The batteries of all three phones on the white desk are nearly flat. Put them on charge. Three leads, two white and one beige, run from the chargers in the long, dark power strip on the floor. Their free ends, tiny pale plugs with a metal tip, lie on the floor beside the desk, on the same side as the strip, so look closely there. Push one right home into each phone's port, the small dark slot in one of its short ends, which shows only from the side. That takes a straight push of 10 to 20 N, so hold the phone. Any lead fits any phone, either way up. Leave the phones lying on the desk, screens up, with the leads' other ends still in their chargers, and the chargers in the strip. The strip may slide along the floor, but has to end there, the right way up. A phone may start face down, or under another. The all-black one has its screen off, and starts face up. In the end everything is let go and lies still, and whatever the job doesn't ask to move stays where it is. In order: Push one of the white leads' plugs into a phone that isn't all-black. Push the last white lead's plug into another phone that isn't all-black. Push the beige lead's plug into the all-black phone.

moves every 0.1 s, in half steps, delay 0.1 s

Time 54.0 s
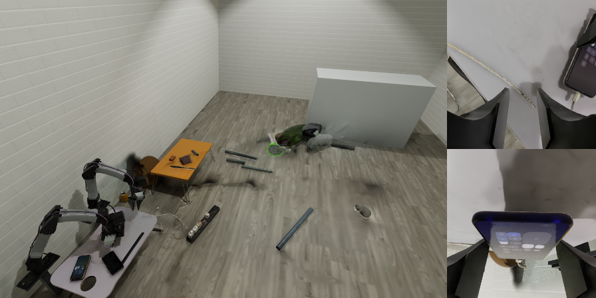C534 R317825485496598521403501475082 L340816523521573435430465438034

R501560498495506505490 L523510585512460499500
R501562498495506505490 L523512591514458499500
R501562498495506505490 L523514593514456499500
R501562496495506505490 L523514585514460499500
R501558496495506505490 L523516591514458499500
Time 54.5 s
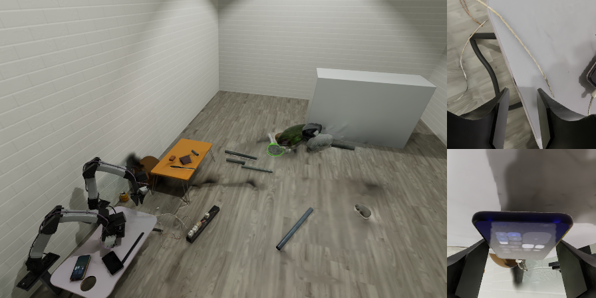C534 R317827486496598521403501475082 L342818539535577446448468421034

R501556496495506503490 L523520595514456499500
R501554496495506503490 L521520585514460497500
R501552496495506503514 L521526592514456499500
R501550496495506503505 L522532596514454499500
R503550495495506503500 L520530588514458499500
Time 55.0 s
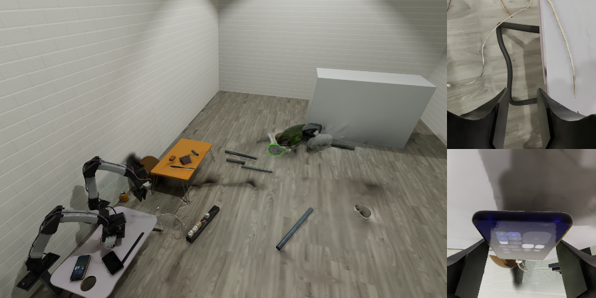C534 R317828486496598521403502476085 L343821551545579458464473411034

R501546494495506505500 L521540592512456499500
R500534492495506503500 L519550594513452501500
R501516494 L517550584511458501500
R498504492 L515560587511454503500
R498494492 L516566591511450503500
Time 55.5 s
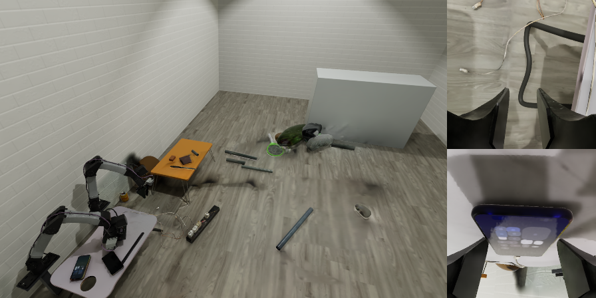C534 R317833486495598521402500478086 L345826563552581473484479404034

R498492492 L516560581511456501500
R498484492 L515566585511452501500
R498478492 L517570586512450499500
R498476492 L517562578512454499500
R498450490 L513570579512452499500
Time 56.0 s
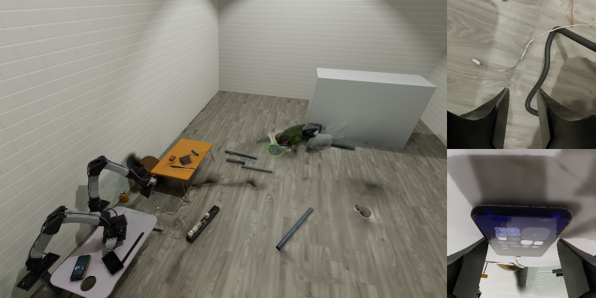C534 R317833486495598521402499478086 L345837574554583490508483402034

R497424488 L514574581514448499500
R500420490 L512566575512452497500
R489420464 L509568570512452499500
R476422438 L511564569514454497500
R467418415 L513568569514452497500
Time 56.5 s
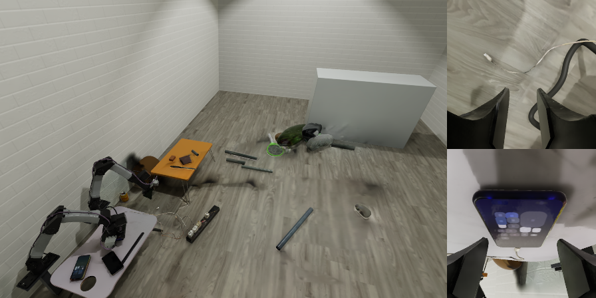C534 R315827485493598520402497479086 L346847580554584503527487405034

R473430424 L508556558512460497500
R471444423 L505558554511460495500
R462460421497496497500 L505560554513458495500
R453464409 L504572557513454495500
R469460425497496495500 L500562549512460497500
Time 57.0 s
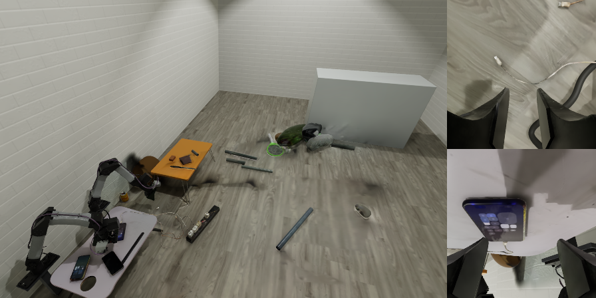C534 R309822470491598519402495481086 L346857585551584516543490410034

R475458426498496492500 L501560547511460495500
R467464424499494494500 L503560547515458494500
R453470411497494497500 L501572547515456494500
R465470426497494495500 L500560543513460495500
R465468426496494493500 L502556543515460492500
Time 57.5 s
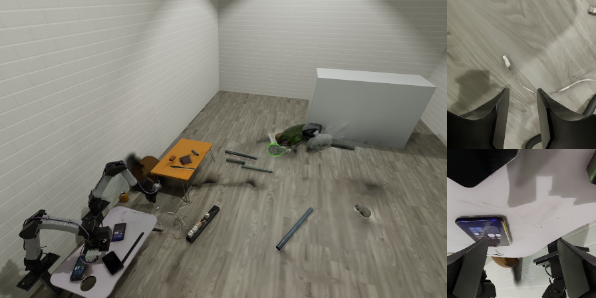C534 R304820456492598520401495484086 L344870589545585526558493419034

R459470424496494493500 L509554543518460489500
R447472412497494495500 L507564546520456489500
R461472427497496495500 L508552541518462489500
R462480429497494495500 L509546543519464487500
R455490427495492495500 L513542544519464487500
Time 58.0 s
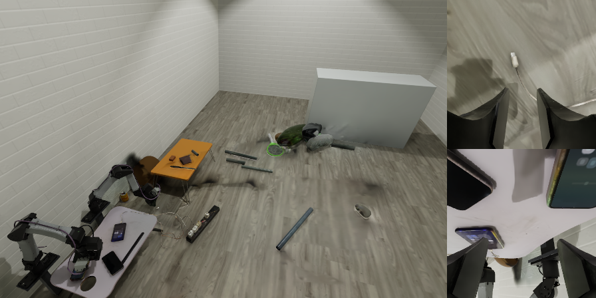C534 R299819443494598520401497486086 L342881590540585536570497429034

R445498421495492495500 L511548543519464487500
R460492430494494493500 L507544535518470487500
R471496441494492491500 L506536532516476490500
R480500451493492489500 L510526531514480488500
R479504456493492489500 L514520532514484488500
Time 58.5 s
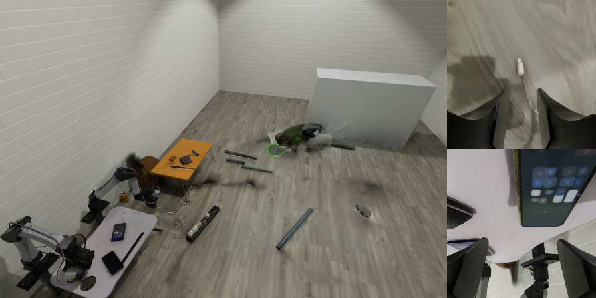C534 R290822432491597521401494486086 L342889592537582543577499436034

R483500457493494489500 L511520528512484491500
R488496462493494487500 L506520525513486493500
R492494467493494489500 L503520522511486493500
R490492469493494489500 L503518522511486493500
R493492471493494489500 L503518522511486493500
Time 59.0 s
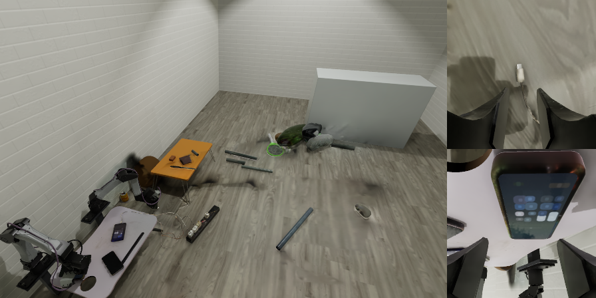C534 R288825428493598520401495486086 L342891592538582544577499436034

R491492471494494491500 L505518521511486493500
R491492471494494491500 L505518521511488493500
R494490475494494491500 L503516520511488493500
R495488479494494491500 L503512520511488493500
R498486484494496491500 L503510520509488494500
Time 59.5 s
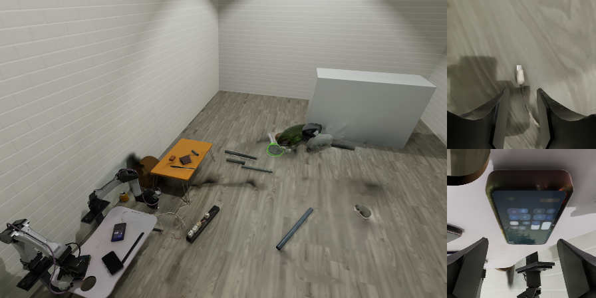C534 R287826425493598521401496485086 L343892592538581544577499437034

R497486486494496493500 L503510520509488494500
R497484486494496493500 L503510520509488494500
R497484486494496493500 L500508516509488494500
R497486488495496495500 L501502514507492494500
R494492493 L505496511505494495500
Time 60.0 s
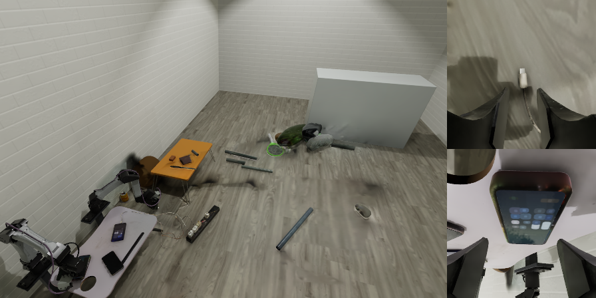C534 R287824424497598519401500484086 L342894594537580548580499440034

R493498498 L506496507
R494500499 L503498503
R494500499
R494500501
R494500501 L497502497
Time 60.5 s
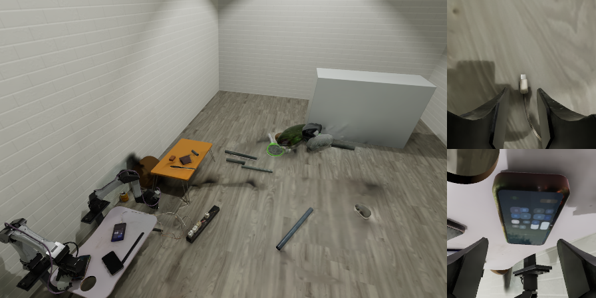C534 R287824423497598517401500483086 L343893595538578550581498441034

R496500501 L497502497
L497502497
L497502497
L497502497
L497502497
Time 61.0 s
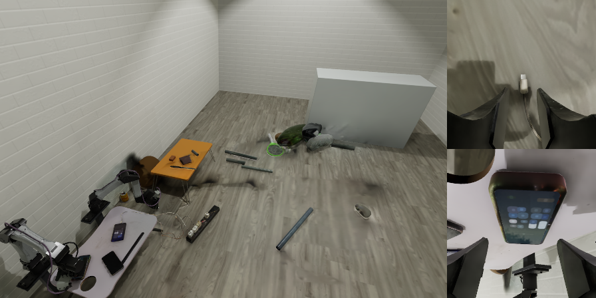C534 R286824424496598518401499483086 L343893595538578550581498441034

L497502497
R500506500 L500510498499494502500
R498512499 L500516500499484502500
R497518497 L498520500499486504500
R497522497 L493520498497488505500
R505522497 L486520495498494507500
R512522497 L484520496498494507500
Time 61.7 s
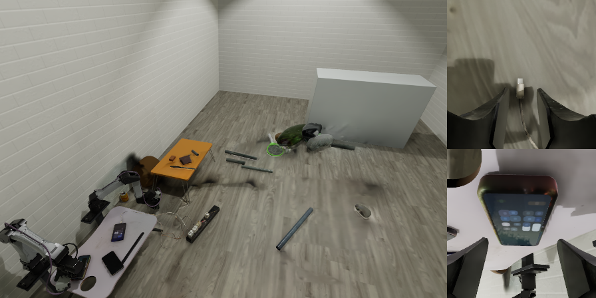C534 R284826423494598518401497484086 L344896595536578552584498446034

R514522497499500494500 L486520495498496507500
R514524497 L491518496498498507500
R514526497 L491518496497498505500
R514526497 L491518496
R514530497 L491516496497498505500
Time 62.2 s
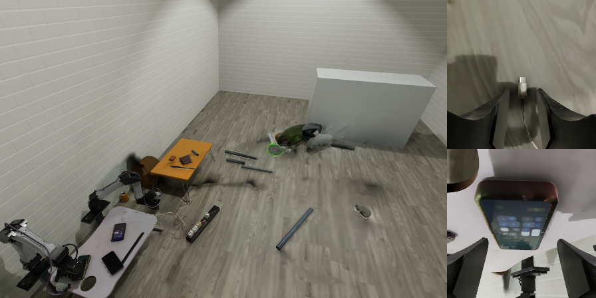C534 R284828423495598518401498484086 L344898595534578552584498446034

R512530497 L493512498
R512530497 L493510496
R512530497 L490510494498500507500
R512530497 L488510495498500507500
R512530497 L488510495498500507500
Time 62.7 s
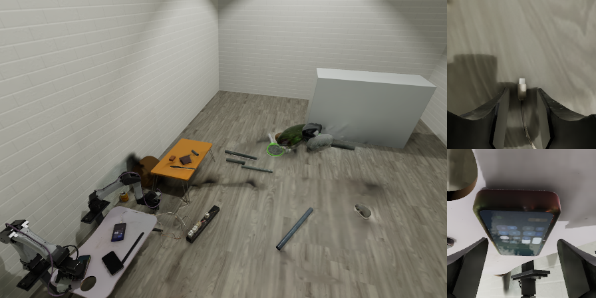C534 R284831423495598518401498484086 L344898595535578552584498447034

R512524497 L488510495498500507500
R512520497 L488510495497500505500
R512518497 L488510495
R512516497 L488510493
R510516498 L488510495
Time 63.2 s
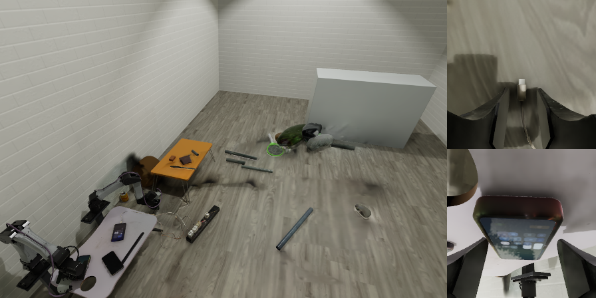C534 R285832423495598518401498484086 L344898595535578552585498447034

R508514498 L488510495
R506508499 L490508494
R504504499 L491508496
L493508496
L491508496
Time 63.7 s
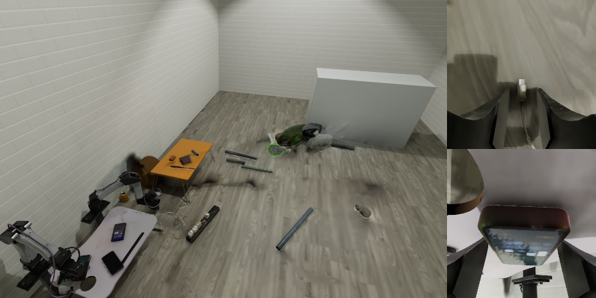C534 R286833423497598518401499484086 L344898595535578552585498447034

L493508496
L493506496
L493506496
L493508496
L493508496
L492508494
L492508494
R498498500 L491506496
L489504499
R498498500500500502469 L489506497
R498498500500500502469 L490508494
R498498500500500500480 L492508494499500504466
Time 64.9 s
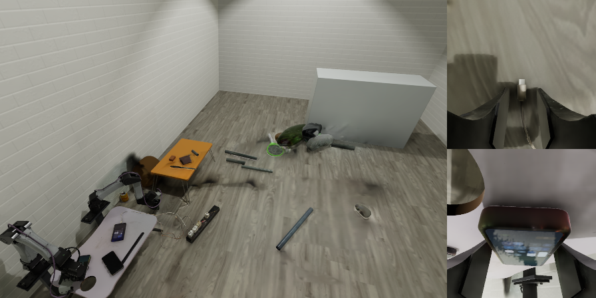C534 R285834423496598518401499484072 L344898595535578552585498447026

R498498500500500500484 L492508494499500504466
R498498500500500500484 L490508494499500504482
R498498500500500500484 L488508495499500504492
L487508497499500504492
L487508497499500504492
L486508495
L488508495
R498476500 L488508495
R498452500 L488508495
R498432500 L488508495
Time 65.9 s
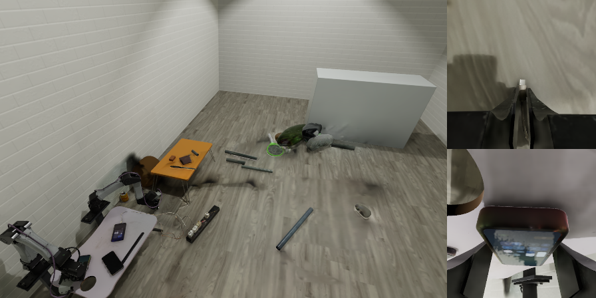C534 R284833423494598517401497484072 L345898595535578552585498447009

R506412499 L488508495
R516424498501500494490 L489480497
R512446499501500494490 L488450495
R506468501 L492422492495510505492
R506474501 L506392492495520503492
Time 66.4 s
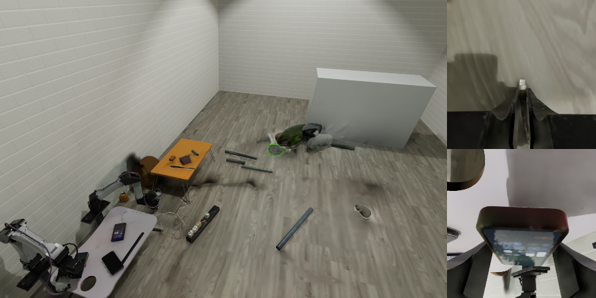C534 R284825423493598517401496484072 L340898592530582549585501447009

R510476500501500494490 L534384506497524497492
R512476499501500494490 L562364516501532485492
R514478499500500492490 L561358514500538484492
R515482501500500492490 L547368507499538486492
R509490502 L543368500497540486492
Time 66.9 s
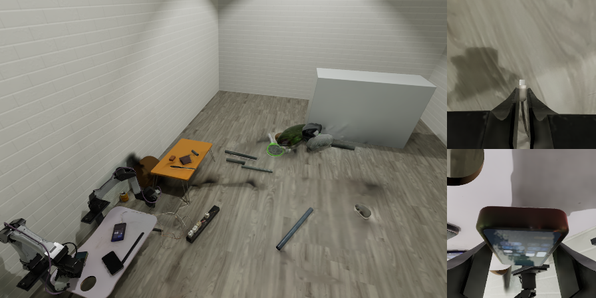C534 R285823422496599517401498484072 L341882590533586538574501433009

R503496503 L540372496497542486492
L535376493497540486492
L535396500501532485492
L531406499502528485492
L529414499502526485492
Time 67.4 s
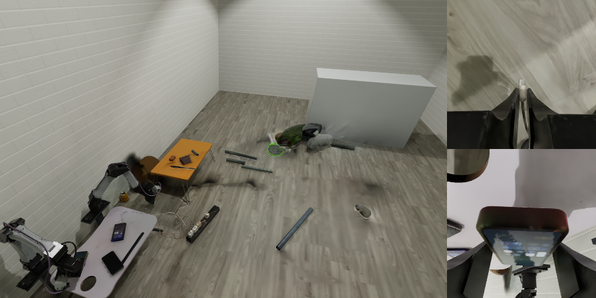C534 R285822422496599517401498484072 L342871587538588527562497422009

L527412500502524483492
L532410506503520481492
L533412510505518480492
L533418510505516480492
L533420510505516480492
